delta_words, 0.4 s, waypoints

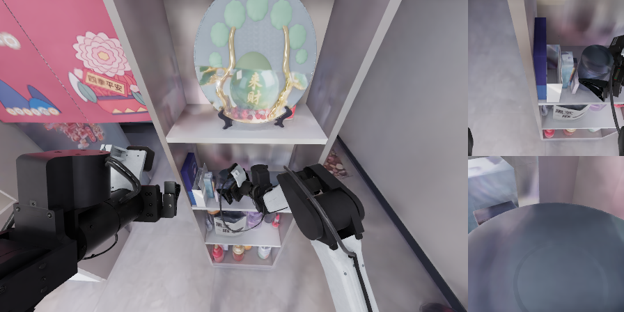R -48 551 440, -79 32 52, 54 -2 84, 97. L -186 298 226, 5 58 81, 100 0 -6, 97. Camera 630, -2 67 74, 100 3 0

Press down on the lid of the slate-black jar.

R right 3 down 7 near 3 tipnear 1 open 1 L right 0 tipaway 0 open 1
